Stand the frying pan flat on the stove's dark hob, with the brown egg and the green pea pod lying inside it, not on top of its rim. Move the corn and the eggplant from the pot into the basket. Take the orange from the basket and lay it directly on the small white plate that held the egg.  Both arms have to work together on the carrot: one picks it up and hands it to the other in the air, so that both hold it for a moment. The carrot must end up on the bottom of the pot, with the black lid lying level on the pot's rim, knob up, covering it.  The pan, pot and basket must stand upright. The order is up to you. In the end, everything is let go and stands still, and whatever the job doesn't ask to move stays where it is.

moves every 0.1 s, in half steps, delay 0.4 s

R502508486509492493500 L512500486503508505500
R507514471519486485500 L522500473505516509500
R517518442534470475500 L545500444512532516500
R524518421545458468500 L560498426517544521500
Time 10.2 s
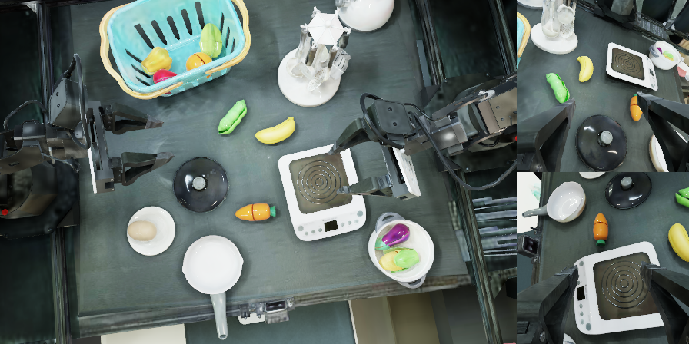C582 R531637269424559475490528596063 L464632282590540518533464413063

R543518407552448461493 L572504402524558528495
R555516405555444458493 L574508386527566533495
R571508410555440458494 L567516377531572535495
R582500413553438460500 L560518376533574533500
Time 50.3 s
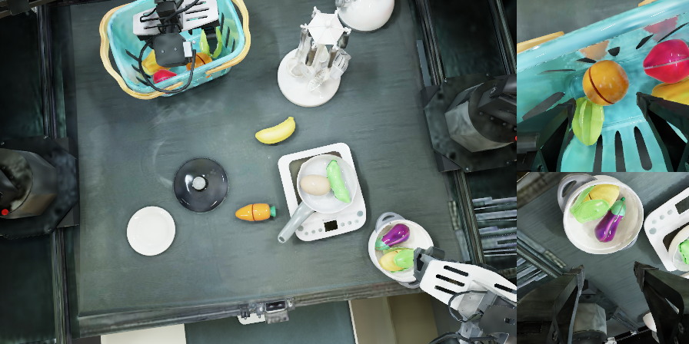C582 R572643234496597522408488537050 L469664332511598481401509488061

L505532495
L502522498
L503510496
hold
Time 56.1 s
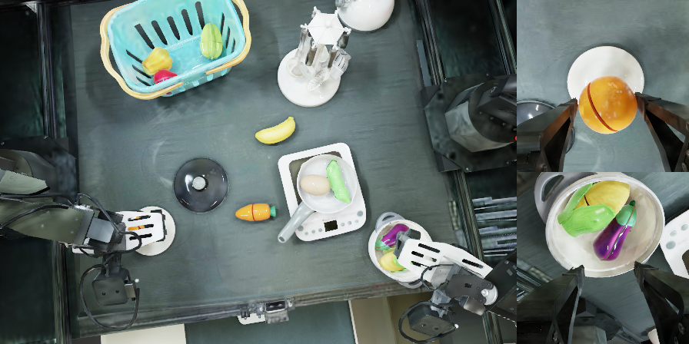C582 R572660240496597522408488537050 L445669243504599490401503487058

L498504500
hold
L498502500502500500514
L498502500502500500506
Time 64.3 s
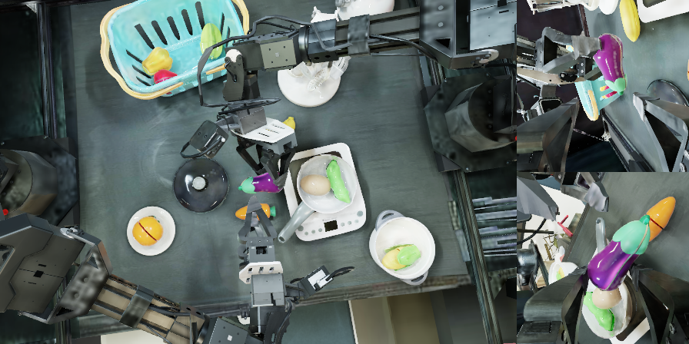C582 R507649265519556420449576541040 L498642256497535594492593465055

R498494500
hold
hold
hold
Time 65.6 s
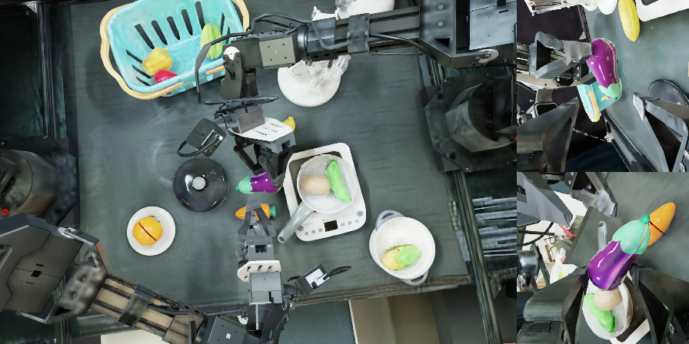C582 R505647265519556419448576540040 L497643258501534594486593467055

L502504553502506500500
L505504557
L506504539
L505504519500498498500
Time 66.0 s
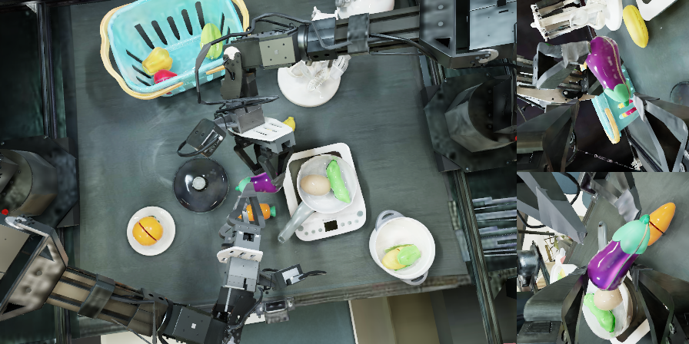C582 R505647265519556419448576540040 L496643264520529594473593477055

L503502505
R503498496 L503502505
L501502504
L501502504
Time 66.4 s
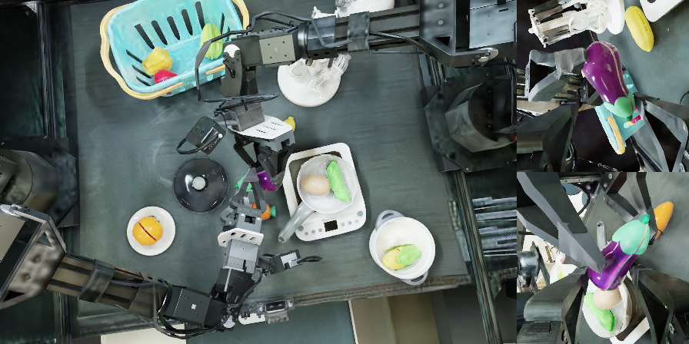C582 R505647265518556419449576540040 L497645269520529594472593477055

L501502504
L501502504
L501502504
L499502504
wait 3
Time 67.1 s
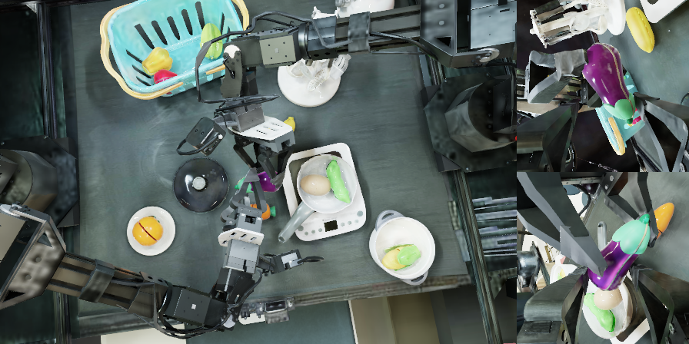C582 R505647265518556419448575540040 L497645269521529594472593477055

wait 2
L500500500500500500460
L500500500500500500460
L502498500500502500460
R498508502 L504494501502502498472
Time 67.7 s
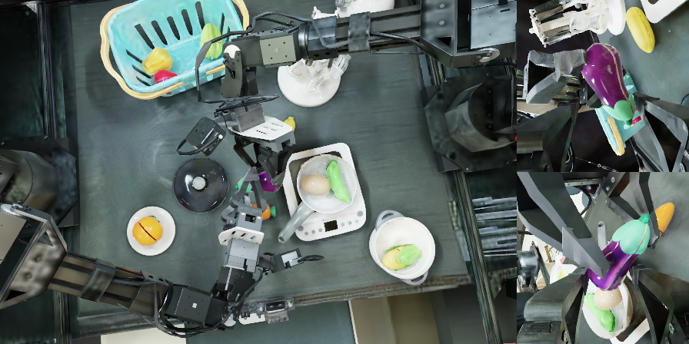C582 R505647265518556419448575540040 L497645270520529594473594477055

R498506502 L504494501500502498473
R498506500 L502494502500502498474
R498506500 L504494503500502498474
R498506502 L502494500
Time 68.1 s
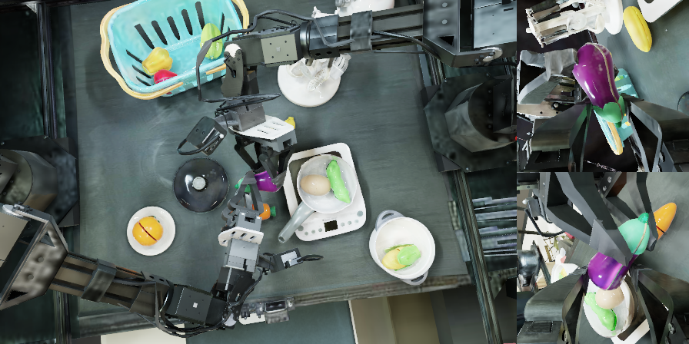C582 R506646265518556419448575540040 L497646270520529594472593477027

R498506500 L502494500
R498506502 L502494502
R498506500 L502494502
R496506501 L502494500
R496506499 L500494500
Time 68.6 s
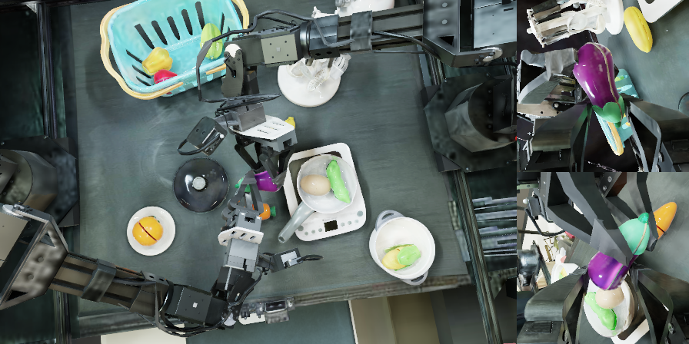C582 R506646265518556419448575540039 L497646270520529594472593478026

R498506500 L500494500
R496504499 L500494500
R496506499 L502494500
R496504499 L502494500
R496504501 L500494500
R496506501 L500496500
R496506501500500498514 L500496500500498500506
R496506499500500498514 L500496500
R496504499500500500508
R496504501 L498504500
L496504497
L498504498
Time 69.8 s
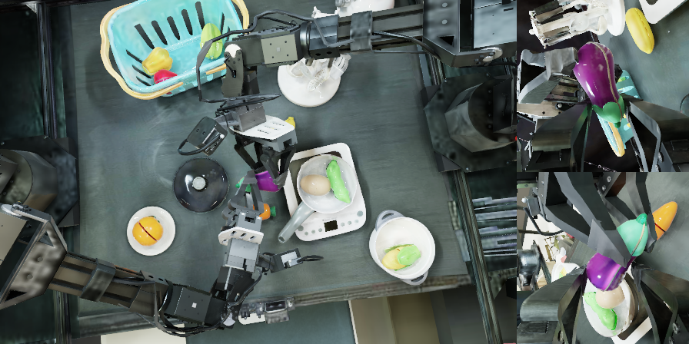C582 R506646265518556419448575540052 L497645270521528594473594478026

R501490518
R503478533
R543476539510502500500 L500504500
R577478542522508501500 L500504498
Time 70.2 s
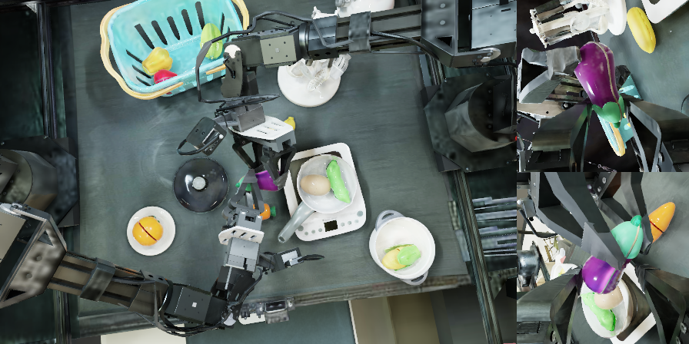C582 R505647265518556419448575540052 L497645270520529594473594477027

R616486524532508503500
R637496507534508503500
R648508486534508501500 L490496484498500500500
R650514472536508500500 L482486471494500497500
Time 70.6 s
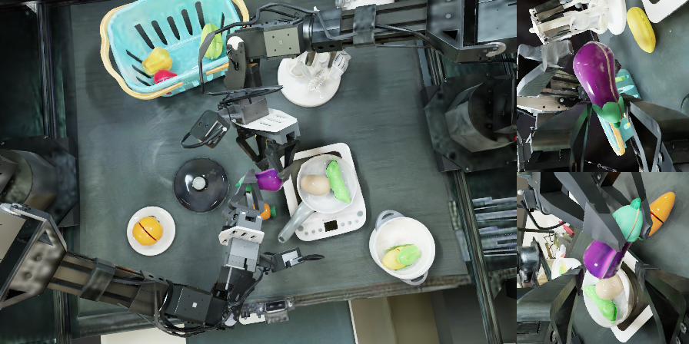C582 R511645270518560422449574544052 L497645270520529594473594477027

R645516449536508500500 L463482506477494492500
R637518436536508501500 L446474546460490484500
R626520418536508501500 L434478599450482482500
R615522410536508503500 L429484631448476484500
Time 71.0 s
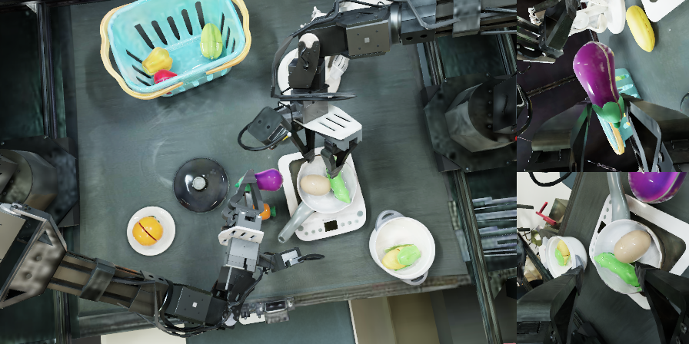C582 R534644269512575435450561561052 L496645269519530594473593476027

R604528401534506505505 L428490643450474484500
R599532398534506505505 L428492639450474486500
R578554411528504504500 L429494631449472490500
R562574425524502504500 L429496631449470490500
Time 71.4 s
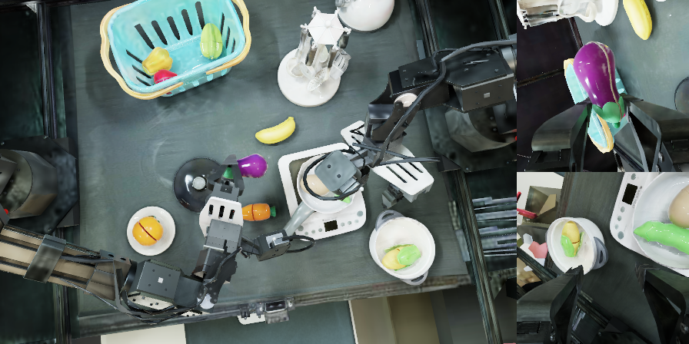C582 R555646255507587452455546577052 L487640281516552584485585450027

R535580457516502502500 L430498629451468492500
R519576479510500500500 L430498629451466492500
R509552497506500499500 L434498627450464494500
R503532507 L440496628450460494500
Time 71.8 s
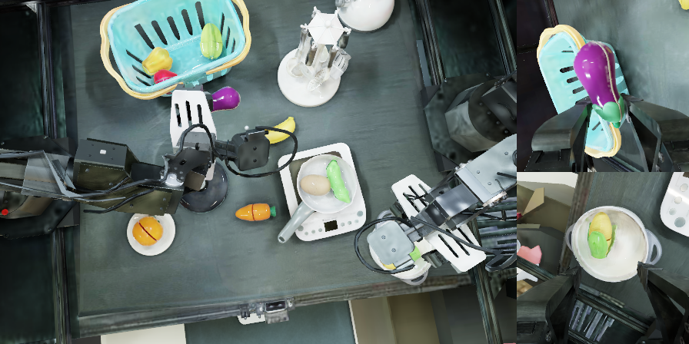C582 R569652236503594466458532585057 L475637306508575566501566425027

R507518509 L450534612458466498500
R507516509 L459578595465472501500
R506516511 L482614554480486499500
R506516511 L498630526490496498500
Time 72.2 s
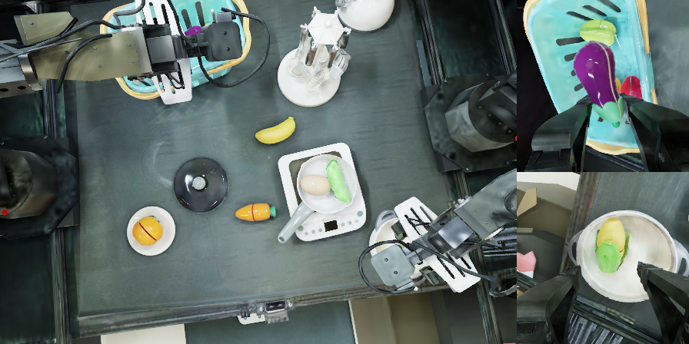C582 R571659233501595468457530585057 L463635330498591542521542411027

R507512509 L503616505
R503508505 L500594498
R502506502 L499558496
L497534493
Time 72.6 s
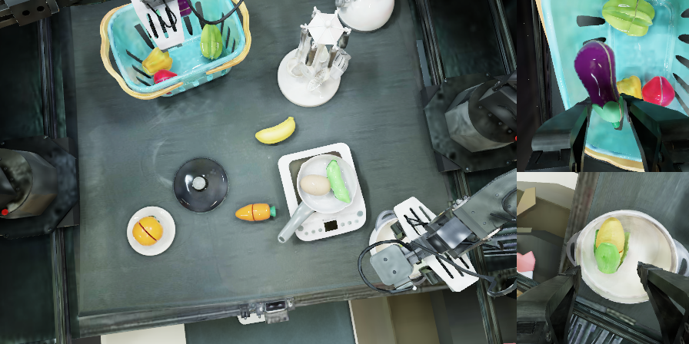C582 R571660233502595469458529586057 L457650344494595529532530410027

L495522493
L493518495
L495518493
L495518493
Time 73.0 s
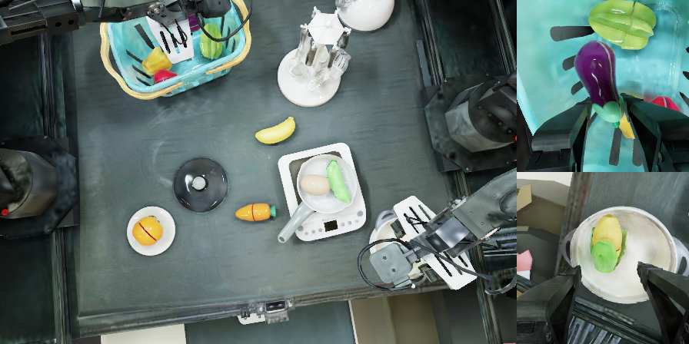C582 R572661234502595470458529586057 L458659344494596529531529409027

L496512497
L498508498
L498504498
hold
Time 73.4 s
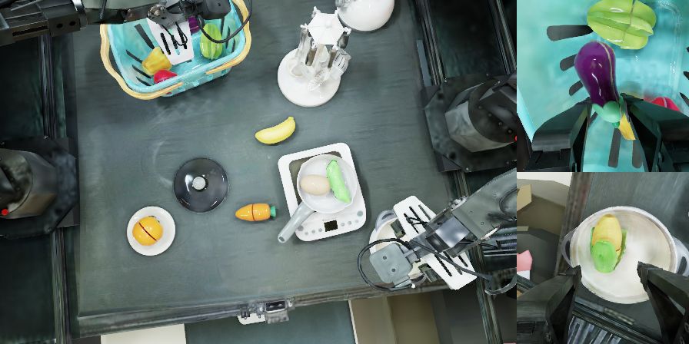C582 R572661234502595470458529586057 L458661344494596528531529409027

hold
hold
L491514503502508502500
L485526508502516502500
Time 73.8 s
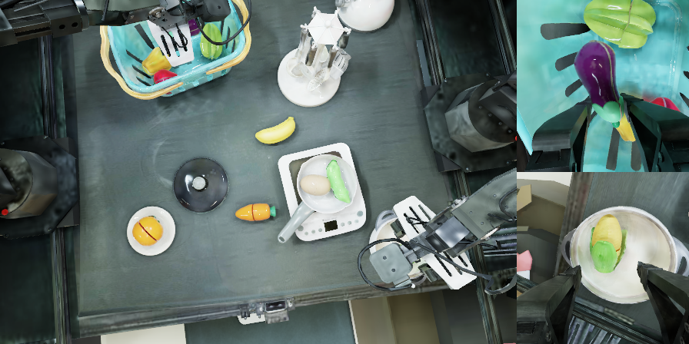C582 R572661234502595470458529586057 L457661343493596528531528409027

L482534509501518504500
L484536510501516504500
L491534507501510504500
L495534505502506502500
L499520504
L499508504
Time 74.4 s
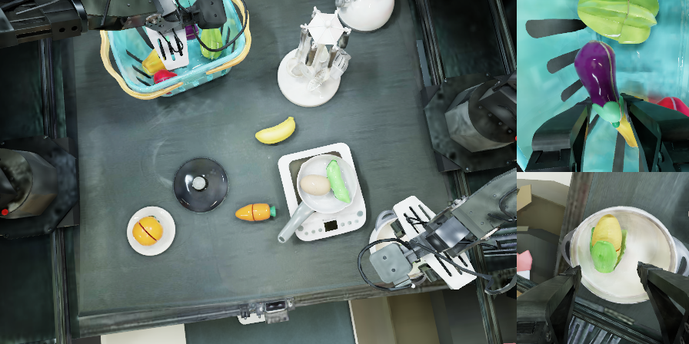C582 R572661234502595470458529586057 L455667344494596529523529407027

L498502502500500500514
L498502500500500502510
L498502500500500502506
hold
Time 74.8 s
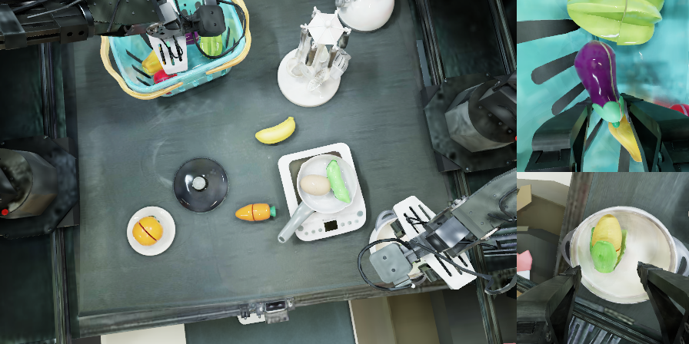C582 R572661234502595470458529586057 L454671345494595529521530407027

hold
hold
hold
hold
